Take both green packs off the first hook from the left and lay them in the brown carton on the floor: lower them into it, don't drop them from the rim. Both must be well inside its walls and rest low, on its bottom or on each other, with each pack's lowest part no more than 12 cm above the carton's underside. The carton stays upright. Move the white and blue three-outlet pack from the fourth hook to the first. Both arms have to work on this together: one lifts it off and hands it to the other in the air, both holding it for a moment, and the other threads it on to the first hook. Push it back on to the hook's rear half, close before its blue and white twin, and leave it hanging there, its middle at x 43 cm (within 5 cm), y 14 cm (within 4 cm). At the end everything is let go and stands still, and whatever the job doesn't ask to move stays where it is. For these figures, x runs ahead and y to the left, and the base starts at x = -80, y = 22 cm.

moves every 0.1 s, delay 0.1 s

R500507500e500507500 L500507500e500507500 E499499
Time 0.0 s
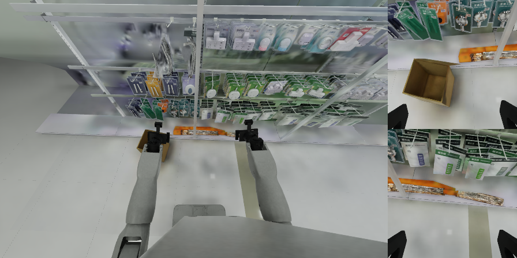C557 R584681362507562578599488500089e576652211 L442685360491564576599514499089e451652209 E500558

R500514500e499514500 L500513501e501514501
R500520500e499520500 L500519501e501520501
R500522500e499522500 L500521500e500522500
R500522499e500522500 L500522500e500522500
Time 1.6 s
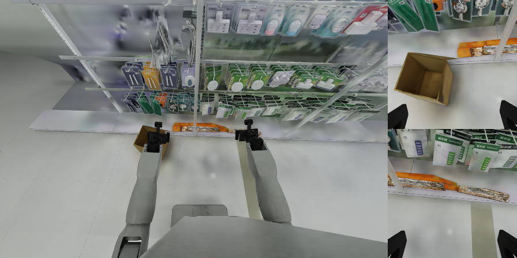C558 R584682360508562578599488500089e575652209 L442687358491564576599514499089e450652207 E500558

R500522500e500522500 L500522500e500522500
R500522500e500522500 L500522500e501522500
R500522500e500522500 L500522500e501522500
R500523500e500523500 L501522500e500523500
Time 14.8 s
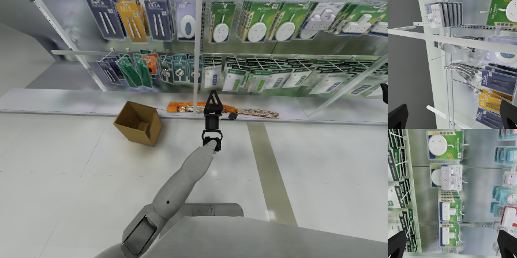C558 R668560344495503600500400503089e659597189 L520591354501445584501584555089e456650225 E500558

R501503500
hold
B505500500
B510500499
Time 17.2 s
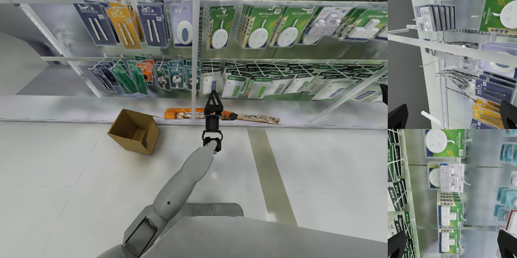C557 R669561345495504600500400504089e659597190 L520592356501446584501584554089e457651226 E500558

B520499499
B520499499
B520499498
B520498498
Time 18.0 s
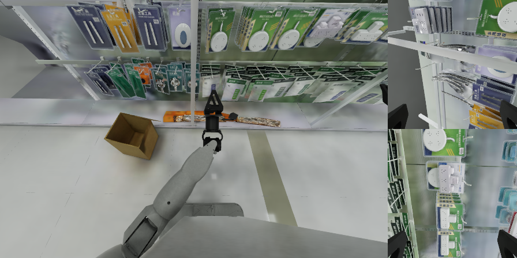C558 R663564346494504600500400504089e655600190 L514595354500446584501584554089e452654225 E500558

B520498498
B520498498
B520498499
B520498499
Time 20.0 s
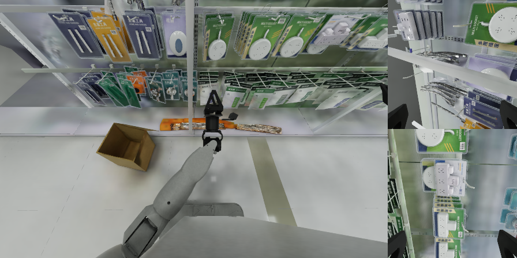C558 R668561344495504600500400504089e658598188 L519592354501446584501584554089e456652225 E500558

B520498499
B520498498
B520498498
B520498498
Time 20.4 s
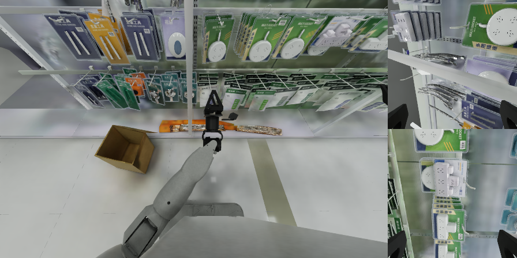C557 R668558344496504600500400504089e657595189 L519589355501446584501584554089e455649226 E500558

B520499498
B520499499
B520499499
B519498498
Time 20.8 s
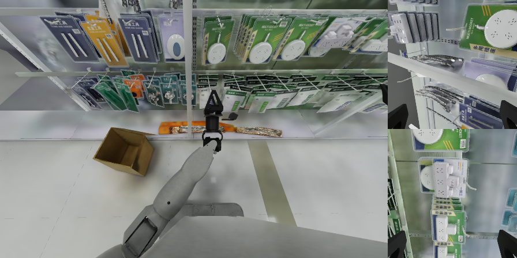C557 R668559344495504600500400504089e658595188 L520590354501446584501584554089e456649225 E500558

B519498498
B519498498
B520498498
B520498498
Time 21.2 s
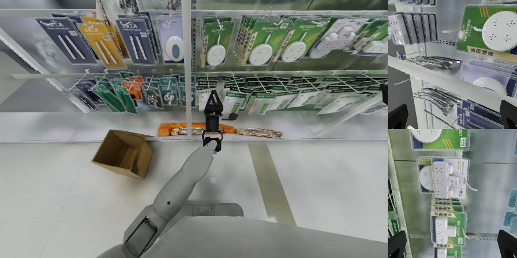C558 R669559343495504600500400504089e659596188 L521590354501446584501584554089e457650225 E500558

B520498498
B520498498
B520498499
B520498499
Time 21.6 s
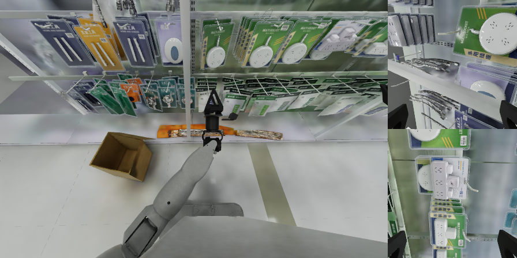C558 R669560344496504600500400504089e658596188 L521591355502446584501584554089e456650226 E500558

B520498498
B520498498
B520498498
B520499498
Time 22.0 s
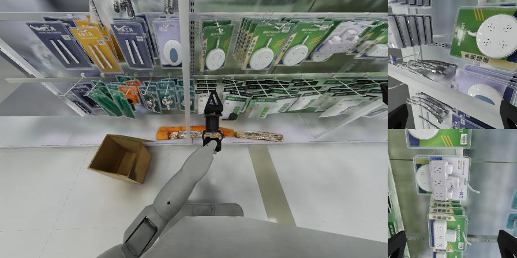C558 R666557348493504600500400504089e659593192 L518588355500446584500584554089e457647224 E500558

B520499498
B520499498
B520498498
B520498498
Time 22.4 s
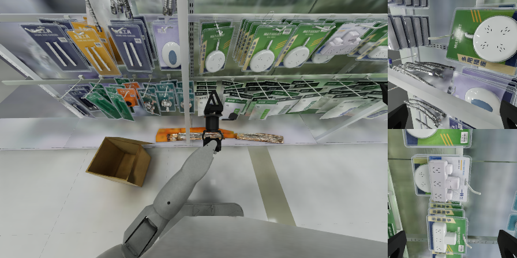C558 R666559346494504600500400504089e658595190 L517590354500446584501584554089e455649224 E500558

B520498498
B520498499
B520498499
B520498498
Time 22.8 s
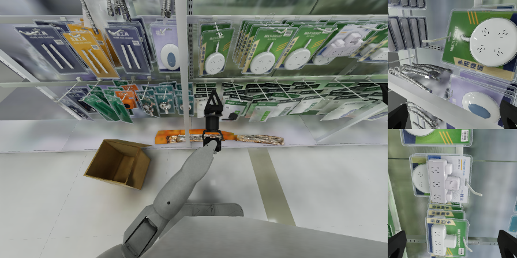C557 R670556343496504600500400504089e659593187 L522587354502446584502584554089e457646225 E500558

B520498498
B520498498
B520498498
B520498498
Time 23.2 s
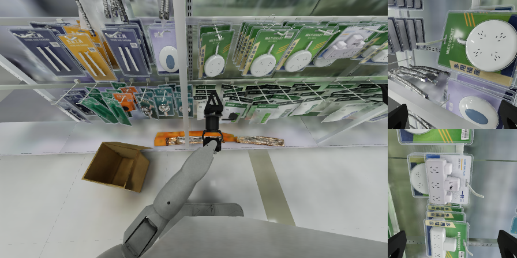C558 R670561343495504600500400504089e660598187 L521592353501446584501584554089e458652223 E500558

B515499499
B510499499
B505499499
hold
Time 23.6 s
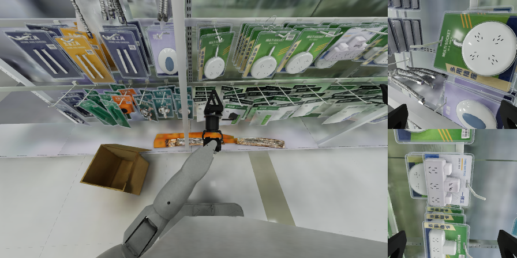C557 R669560346494504600500400504089e660596190 L521591355500446584501584554089e459650225 E500558

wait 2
L502507517503496500500
L505514533506491501500
L508519546507489501500e549494529
L508513547509489500500e553490533
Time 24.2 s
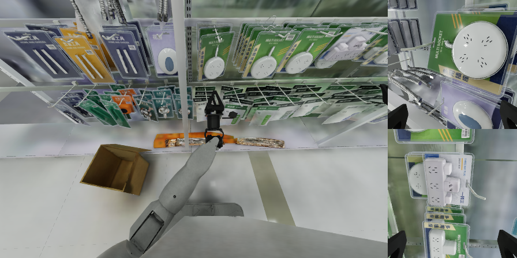C557 R669560346494504600500400504089e661596190 L522596362496441581495581559089e465649230 E500558

L510515548508489500500e551485539
L513517549507489500500
L509502544506492500500
L503490541503494499500
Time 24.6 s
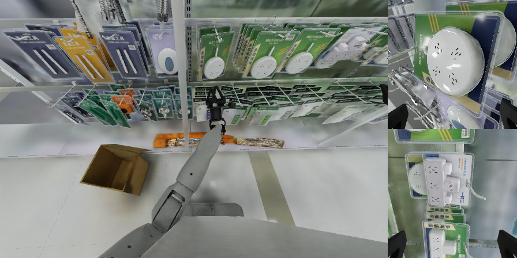C557 R669560346494504600500400504089e661596190 L525602380485431571484573567089e482643244 E500558

L499477529503497500500
L495475523
L495475519
L494478519
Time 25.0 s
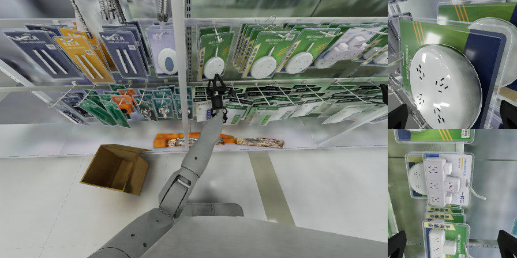C557 R669560346494504600500400504089e661596190 L525593391482429568483571568089e488637256 E500558

L497486504e491499509
L501496489e490506496
L502500481
L503506479
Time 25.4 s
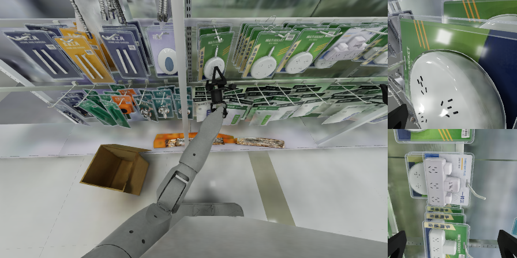C557 R669560346494504600500400504089e661596190 L524587392481429568482570569089e485636258 E500558

L505505479
L503503479
L504500475
L507498470
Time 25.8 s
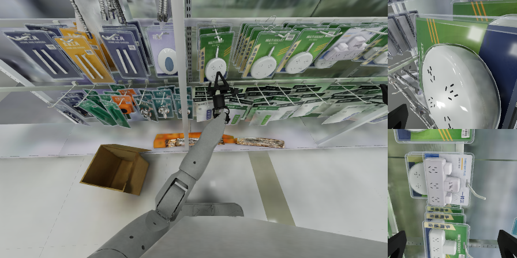C557 R669560346494504600500400504089e661596190 L526588384481430569482571568089e485640252 E500558

L506495473503500501487e504508479
L503493481505500501487e507505485
L502492485505500501494
L504489485506500501500
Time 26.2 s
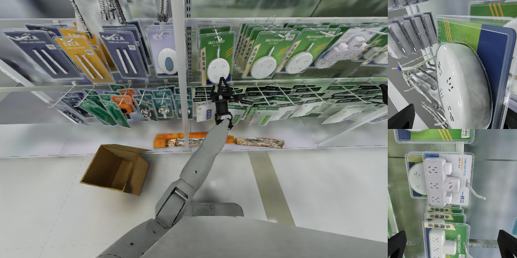C557 R669560346494504600500400504089e661596190 L529587374483427566481568570075e485642246 E500558

L501488493509500502469
L499492502510500502469
L499496505505500502460e505497508
L498497505501499500460
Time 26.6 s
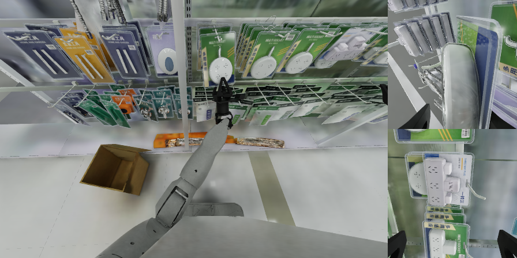C557 R669560346494504600500400504089e661596190 L529583372485420558480560578039e485642246 E500558

L500497499501500500468
L500499499500500499471
L500500499500500500471
L499499499501500500471
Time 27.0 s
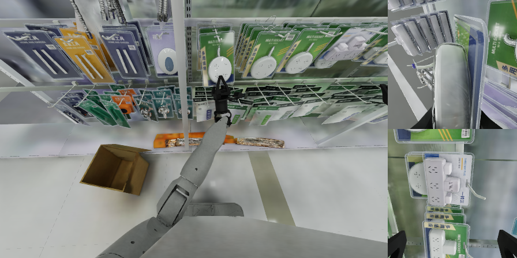C557 R669560346494504600500400504089e661596190 L528582373485420557479559578030e486641247 E500558

hold
hold
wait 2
L499497492
L498494484500502500490
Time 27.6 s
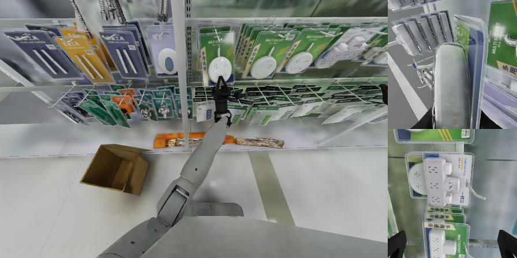C557 R669560346494504600500400504089e661596190 L528582373484420557479560578030e486642246 E500558

L497493475501505500490
L495496470501506501490
L493499470501506501490
L493498470501507501490
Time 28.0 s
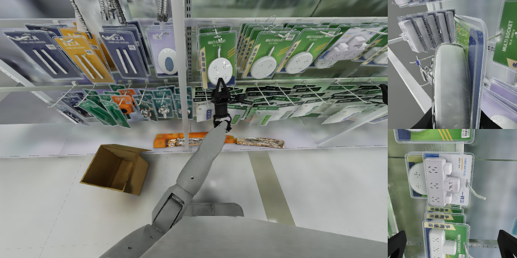C557 R669560346494504600500400504089e661596190 L527580364487420559485560579030e481645240 E500558

L497491474500504501490
L499481476e498505483
L501476474503501500490e502504485
L501474472504502499490
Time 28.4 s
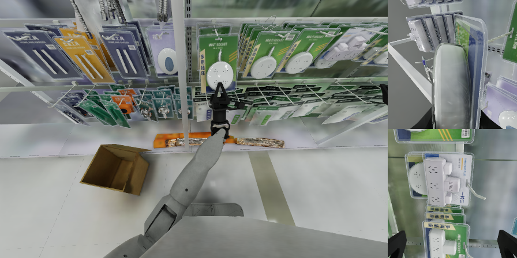C557 R669560346494504600500400504089e661596190 L525576354491420560488560579030e475648232 E500558

L493477461510509500490
L486477448516515501490
L466487449515510502490
L452497458509504501490
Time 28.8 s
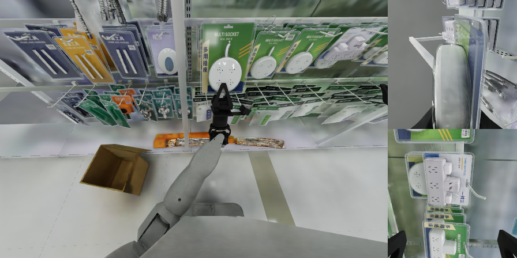C557 R669560346494504600500400504089e661596190 L523565336498411546501546589030e468649226 E500558

L438508473501495501490
L431514483496487501490
L428518489493483500490e479500455
L429518490492484499490e488499454
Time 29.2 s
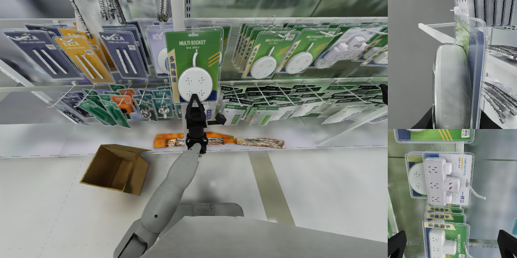C557 R669560346494504600500400504089e660596190 L497567327494411545492546589030e453650212 E500558

L431519489491484497490
L432521489490483496490
L431524491488483494490e515496458
L431526491487483491490e529496459
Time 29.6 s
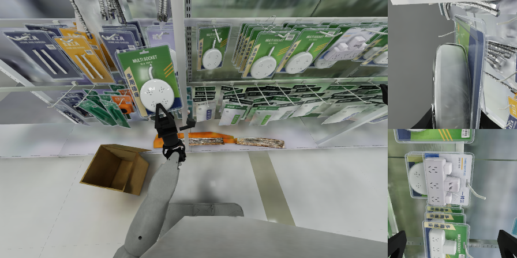C557 R669560346494504600500400504089e660596190 L468575324478419554474558577030e450649195 E500558

L434530491485483487490
L439531491484484485490
L445529493484485485490e542496482
L446527492485484485490e548497491
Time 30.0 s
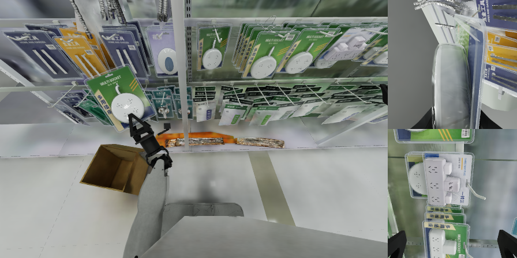C557 R669560346494504600500400504089e660596190 L442587322452439563471579555030e460647183 E500558

L446531493483483482490e548498499
L448533493483484481490
L451528493485485483490
L453523494486486485490
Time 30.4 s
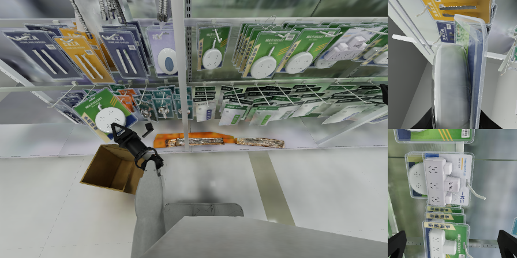C557 R669560346494504600500400504089e660596190 L420602320426472562486595526030e474646183 E500558

L452523495487487484490
L453525495488488483490
L453527495488488482490
L453528496488489481490
